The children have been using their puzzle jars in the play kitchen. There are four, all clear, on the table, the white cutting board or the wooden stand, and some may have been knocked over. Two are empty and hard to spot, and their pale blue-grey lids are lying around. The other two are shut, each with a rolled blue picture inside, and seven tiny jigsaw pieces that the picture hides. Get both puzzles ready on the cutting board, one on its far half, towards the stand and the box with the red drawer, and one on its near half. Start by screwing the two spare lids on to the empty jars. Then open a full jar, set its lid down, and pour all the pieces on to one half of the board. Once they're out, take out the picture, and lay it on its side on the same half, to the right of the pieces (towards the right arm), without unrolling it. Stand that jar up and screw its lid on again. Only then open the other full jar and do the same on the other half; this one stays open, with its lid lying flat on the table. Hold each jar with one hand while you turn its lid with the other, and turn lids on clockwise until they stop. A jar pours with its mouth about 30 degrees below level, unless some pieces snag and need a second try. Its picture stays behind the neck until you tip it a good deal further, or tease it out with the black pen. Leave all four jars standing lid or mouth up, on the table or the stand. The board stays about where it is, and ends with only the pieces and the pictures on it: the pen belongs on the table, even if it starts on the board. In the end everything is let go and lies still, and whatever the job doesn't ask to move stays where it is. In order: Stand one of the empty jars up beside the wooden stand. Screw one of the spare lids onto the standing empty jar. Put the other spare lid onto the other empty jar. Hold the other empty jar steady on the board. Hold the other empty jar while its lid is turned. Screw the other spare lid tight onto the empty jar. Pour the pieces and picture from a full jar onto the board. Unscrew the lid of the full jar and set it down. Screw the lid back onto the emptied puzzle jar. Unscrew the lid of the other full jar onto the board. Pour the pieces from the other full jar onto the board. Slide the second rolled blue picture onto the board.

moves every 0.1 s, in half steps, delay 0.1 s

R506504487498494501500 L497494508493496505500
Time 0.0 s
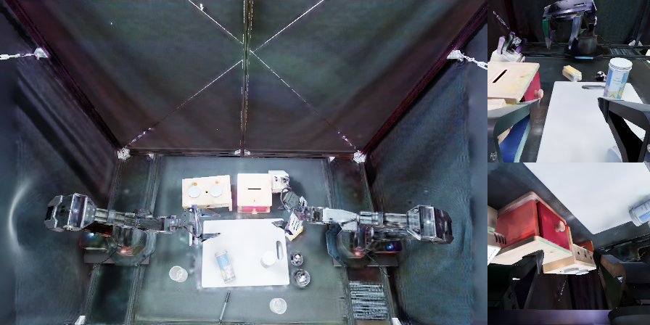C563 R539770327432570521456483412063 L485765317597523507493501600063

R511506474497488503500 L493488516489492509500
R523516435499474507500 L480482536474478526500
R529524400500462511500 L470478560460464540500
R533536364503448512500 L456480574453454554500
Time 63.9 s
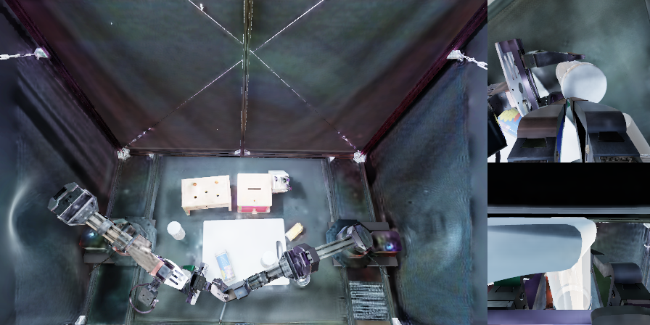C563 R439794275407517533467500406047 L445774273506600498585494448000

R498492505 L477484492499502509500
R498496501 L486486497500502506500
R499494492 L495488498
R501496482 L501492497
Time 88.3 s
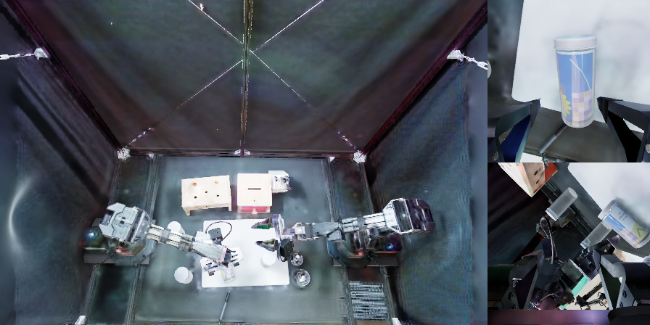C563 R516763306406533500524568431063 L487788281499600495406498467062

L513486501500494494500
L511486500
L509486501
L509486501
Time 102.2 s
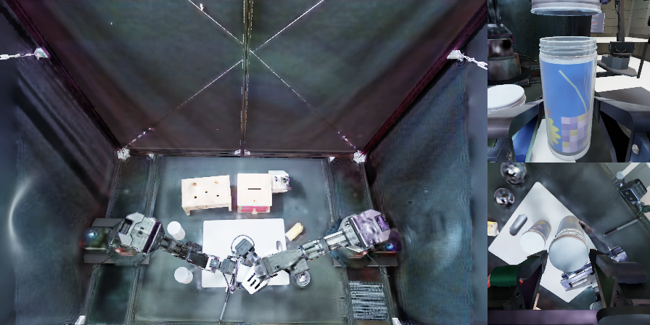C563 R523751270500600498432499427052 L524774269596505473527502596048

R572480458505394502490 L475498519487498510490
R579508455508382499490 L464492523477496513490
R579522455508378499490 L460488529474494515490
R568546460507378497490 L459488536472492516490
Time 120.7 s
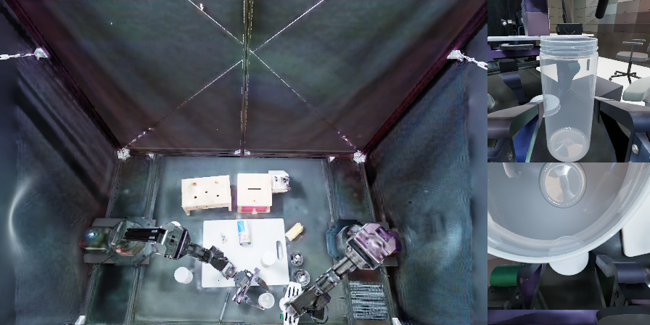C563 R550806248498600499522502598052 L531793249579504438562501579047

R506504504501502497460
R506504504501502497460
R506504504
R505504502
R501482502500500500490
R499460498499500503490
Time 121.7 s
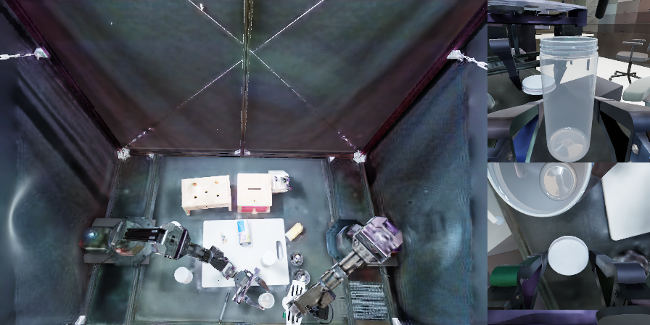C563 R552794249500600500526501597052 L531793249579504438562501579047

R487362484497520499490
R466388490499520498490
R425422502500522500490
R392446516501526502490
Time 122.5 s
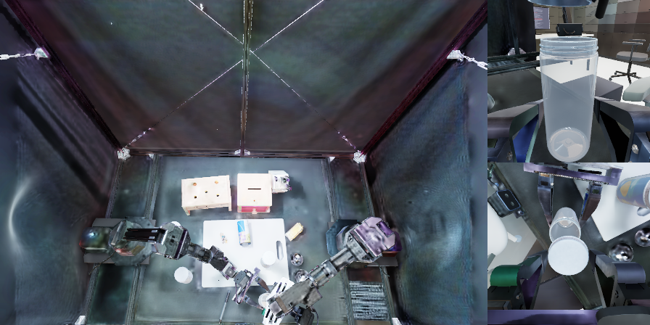C563 R532769251501600500548499587052 L531793249579504438562501579047

R484522498
R491508495499500503490
R497500497
R497500497
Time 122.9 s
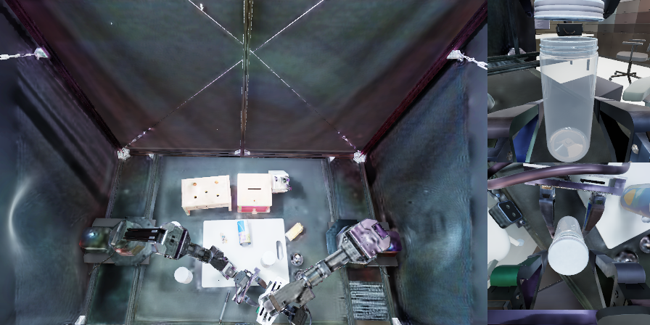C563 R529772251500600500550500587052 L531793249579504438562501579047

R497500497
R498502496
R497500497
R497500497
R498502496
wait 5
R502502499
R504508500
R504522500
R507532501503500497490
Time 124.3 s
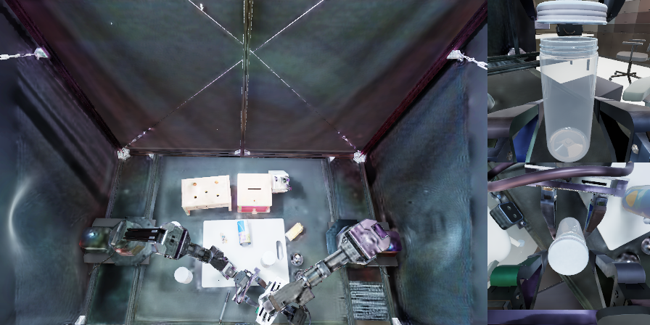C563 R529773251499600500550501587052 L531793249579504438562501579047

R509532501
R509532501
R508530499
R508526499
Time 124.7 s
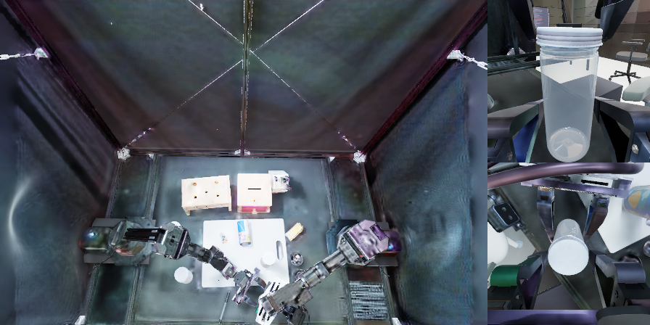C563 R529777251499600500550500587052 L531793249579504438562500579047

R506520500499500498490
R506514498
R506514498
R508516499
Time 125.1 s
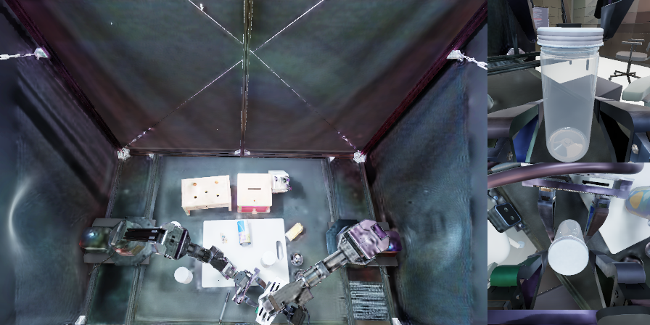C563 R528777251498600500550501587052 L531793249578504438562501579047

R508516499
R506514498
R508516499
R506516500
R504516500
R506516500
R508516499
R506516500
R508516499
R506516498
R506514498
R508516499
R506516500501514497490
R506516498499528498490
R506516498498548496490
R504516498498560496490
R506514498498566496490
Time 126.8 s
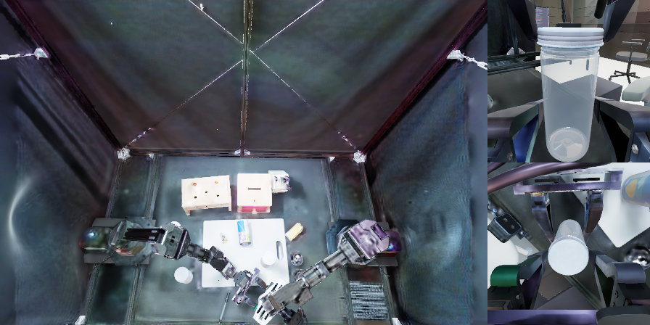C563 R528777251498600500567502574052 L531793249578504438562501579047

R504514498498568496490
R505514496498568496490
R505512496498568496490
R504514498498568496490
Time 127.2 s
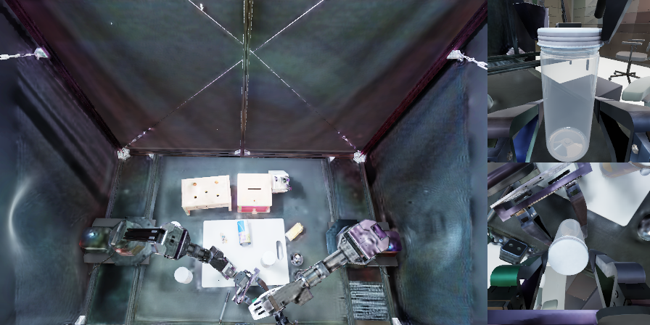C563 R529777251498600500592502539052 L531793249578504438562501579047

R504512498497568497490
R503510497497568497490
R504512498498570496490
R504512498498570496490
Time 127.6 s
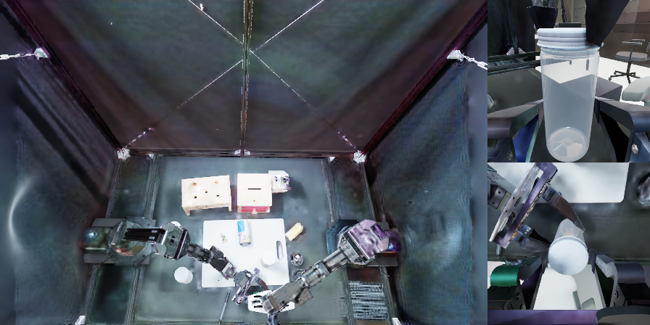C563 R529777251498600500600502497052 L531793249578504438562501579047

R502510499497570497490
R504510498497568497490
R504504498497568499490
R503502501497568499490
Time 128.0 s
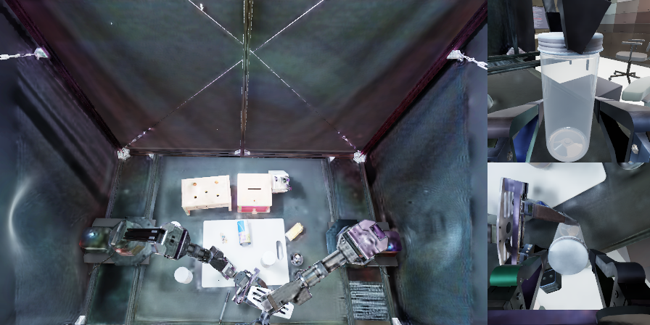C563 R529778251499600500589501454052 L531793249578504438562501579047

R502502499497568499490
R503500501497568499490
R504500498498568501490
R503496501498576501490
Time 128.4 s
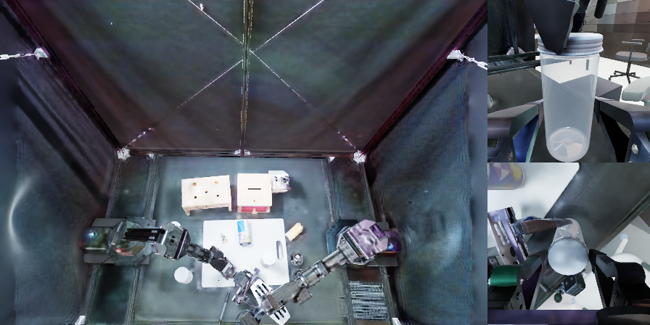C563 R529778251499600500561500420052 L531793249578504438562501579047

R500492500496582502490
R503492501496594500490
R503494503497604499490
R503492503498612501490
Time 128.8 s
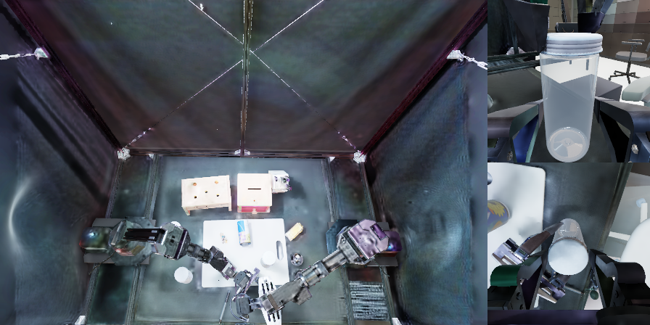C563 R530778251500600500509500400052 L531793249578505438562501579047

R503494503498614501490
R503494503496616502490
R501492502496616502490
R502494504498610501490
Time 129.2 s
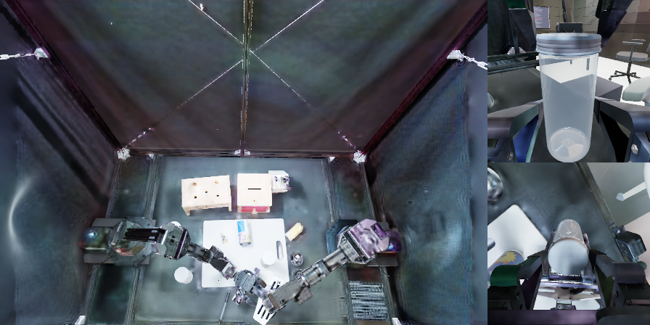C563 R530778251499600500439499421052 L531793249579505438562501579047

R503496503497604499490
R503498503497580499490 L499496498
R503496501498560501490 L498498496
R503498501500534500490 L499498498
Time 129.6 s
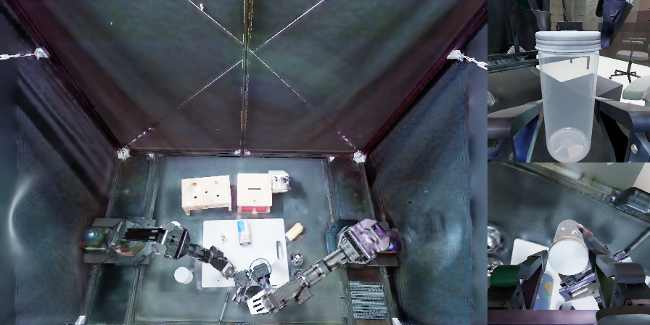C563 R529778251499600499405499469052 L531793249579505439562501579047

R504498500500518500490 L501496497
R504498500500506500490
R504496500
R504498500
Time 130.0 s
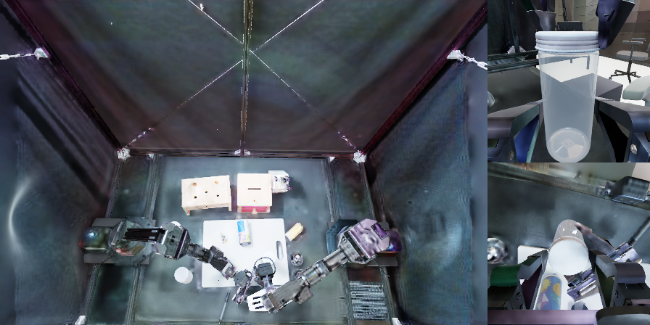C563 R529778251499600499402499480052 L531793249579505439562501579046

R504496500
R504498498 L501496497
R504496500 L501496497
R504500500
L498496496
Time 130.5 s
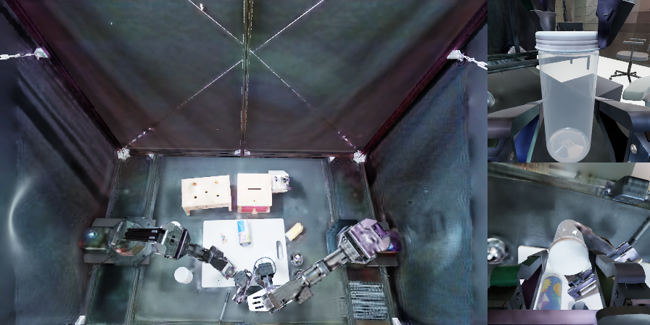C563 R529778251499600499402499481052 L531793249579505439561501579046

hold
L498496496
L498496496
L498500496
hold
L498500496500502500490
L498496496
L501496497
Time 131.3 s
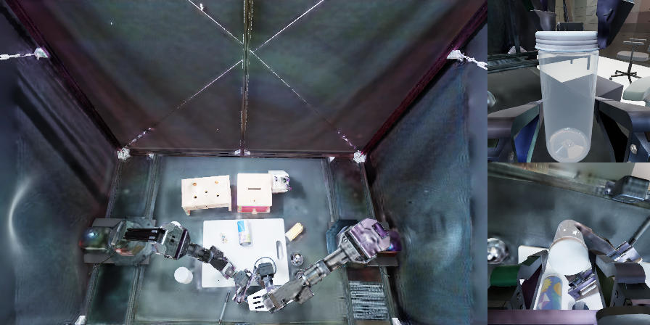C563 R529778251499600499402499481052 L531793249579505439561501579046

L499500498
hold
R499488498499500503490
R497474497
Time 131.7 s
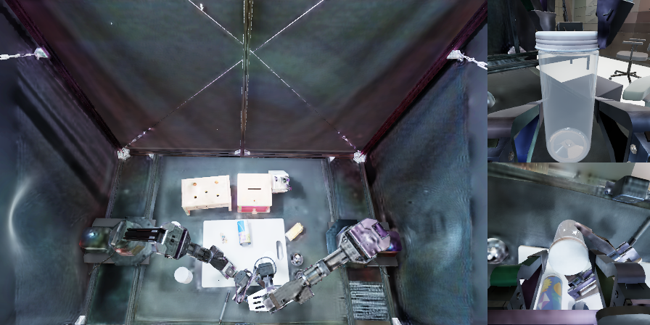C563 R529778251499600499402499481052 L531793249579505438562501579046

R499480498
R499488498500500500490 L497504499
R498490496 L497506497
R497488497 L497506497
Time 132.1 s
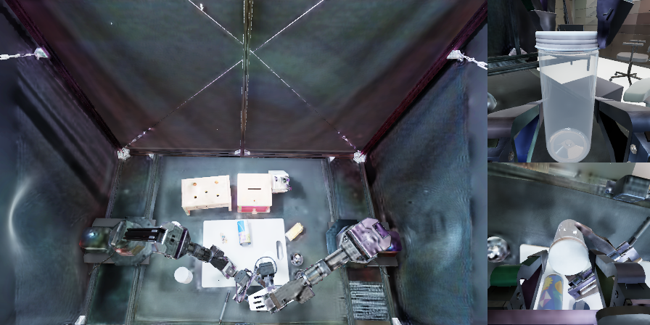C563 R530777251499600500402499481052 L531792250579504439561501579046

R497490497 L497506497
R498492496 L497506497
R497490497 L497506497
R496490495 L497506499
R496490495 L497506497
R497492497 L497508497
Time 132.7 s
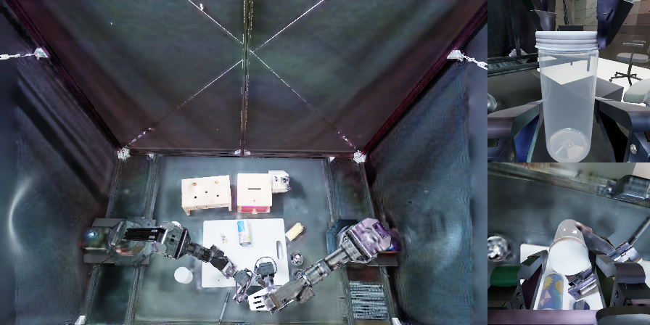C563 R530777251499600500402499481052 L531792250579503439561501579046

R498496496 L497508497
R497496499 L497508497
R497496497 L497510497
L497510499
L497512499
L498510501
L498510501
L498512501
R501514502 L498510501
R502528504501500497490 L499512503501498502490
R502526504 L500510504
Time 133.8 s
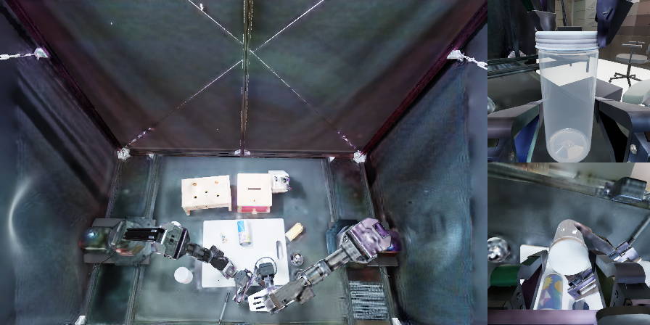C563 R529776250499600499402498481052 L531791249578503438562501579046

R502516506502500499490 L501512508
R501516508502500499514 L502510510
R501514508502500499512 L500506506
R500508506502500499510 L501506508
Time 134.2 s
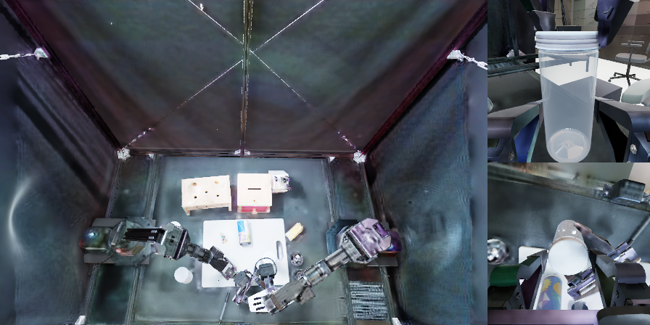C563 R529776250498600499402498481057 L531792248578504438562501579046

R499506509 L504494505
R500480511 L502494506499498498518
R498454512500502500500 L504492505499498498518
R498444516500504500500 L503486503499500498513
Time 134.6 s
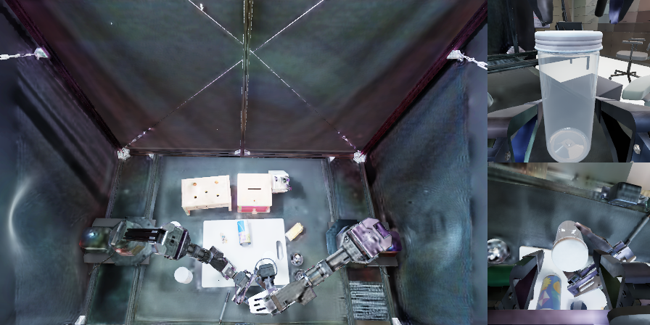C563 R529773249497600498402497480062 L531794249579505438562501579055

R500446517502506499500 L500482500
R504464552503532497500 L489466511
R507478586502558495500 L482448518
R507496633501590493500 L461442537
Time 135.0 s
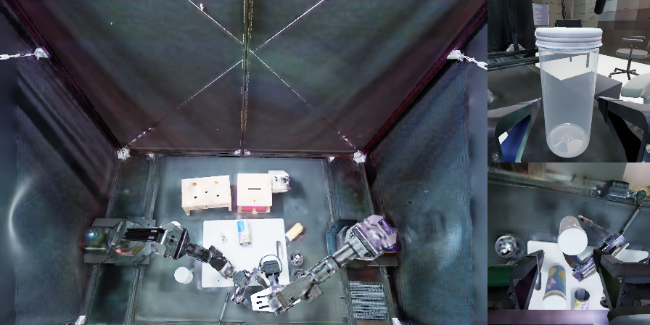C563 R531762252496600497401496490062 L529793250578506438562501579062

R507514667501610491500 L443452551
R508534663501606491500 L445462555497492499500
R509548645501596493500 L453464549499488503500
R511564601503568492500 L469456551502468514500
